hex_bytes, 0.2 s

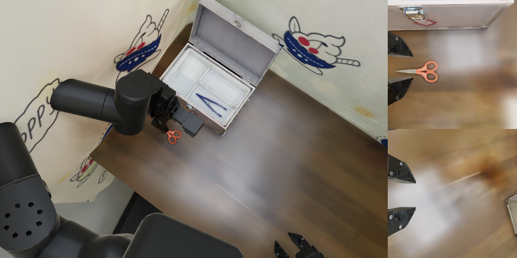R 258 972 -117, -25 85 47, 86 -2 50, 39. L -76 1001 225, 5 100 -9, -60 -4 -80, 35. Camera 1085, 0 98 20, 100 0 0

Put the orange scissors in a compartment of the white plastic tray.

800800800800800800A127DC8008B283E7A2820A08
